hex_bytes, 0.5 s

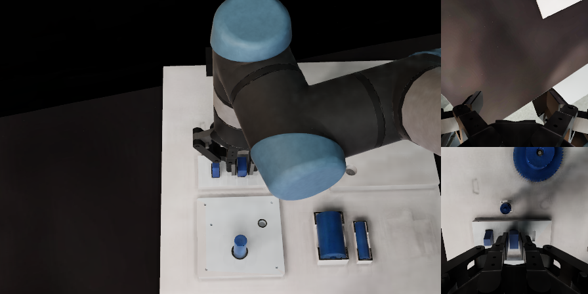R 30 751 377, 0 100 0, 100 0 3, 17. L -244 481 63, 2 100 0, 92 -2 -39, 85. Camera 789, 0 88 47, 100 0 0

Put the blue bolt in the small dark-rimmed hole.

7FE80073B8008007F6C30800800800800800800000
